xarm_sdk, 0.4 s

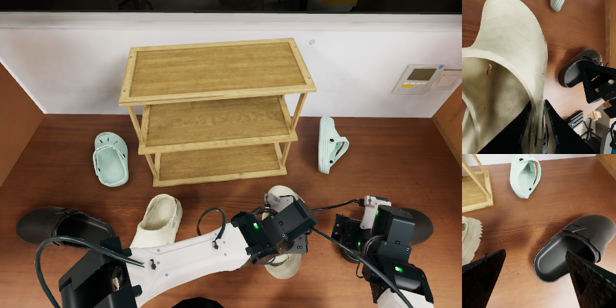R 253 -309 130, 68 -17 -71, -22 -97 3, 93. L 218 -142 131, 33 -48 -81, -13 -87 47, 15. Camera -11 9 786, 59 1 -80, 2 -100 0
right.set_servo_cartesian([253.2, -309.4, 130.3, 177.9, -44.4, -11.4])
right.set_gripper_position(850)
left.set_servo_cartesian([217.6, -142.0, 131.1, 150.0, -20.4, 3.0])
left.set_gripper_position(138)

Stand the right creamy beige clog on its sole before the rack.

right.set_servo_cartesian([253.4, -309.2, 130.3, 177.8, -44.6, -11.3])
left.set_servo_cartesian([265.8, -83.9, 58.5, 182.0, -31.1, 2.5])
left.set_gripper_position(0)
